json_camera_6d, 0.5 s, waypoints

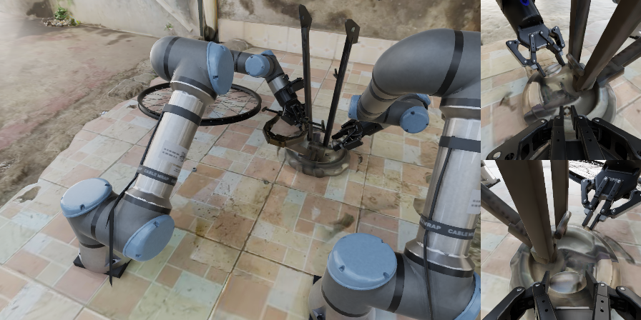R 347 -63 1166, -72 45 53, 16 -63 75, 62. L 243 -121 1213, 48 88 0, -76 42 -50, 16. Camera 768, 0 -77 -64
{"right": {"position": [0.347, -0.063, 1.166], "rotation": [-0.678, -0.628, -0.380, 0.165, -0.635, 0.755], "gripper": 0.062}, "left": {"position": [0.243, -0.121, 1.213], "rotation": [0.434, -0.244, -0.867, -0.760, 0.417, -0.498], "gripper": 0.016}}

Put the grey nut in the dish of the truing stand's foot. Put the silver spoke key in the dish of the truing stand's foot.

{"right": {"position": [0.339, -0.053, 1.175], "rotation": [-0.679, -0.628, -0.380, 0.165, -0.635, 0.755], "gripper": 0.022}, "left": {"position": [0.273, -0.102, 1.218], "rotation": [0.335, -0.199, -0.921, -0.864, 0.325, -0.384], "gripper": 0.000}}
